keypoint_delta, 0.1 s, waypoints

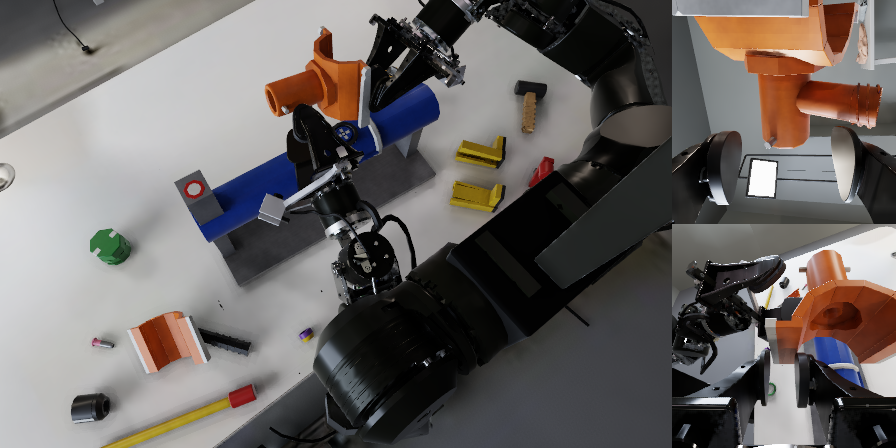R 45 507 377, -59 59 -55, -48 29 83, 23. L -46 507 335, -44 -22 87, -23 97 12, 65. Camera 852, 0 93 37, 100 0 0

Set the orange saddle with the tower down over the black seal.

R500496502490500511502492489 L501499500500494499497503499
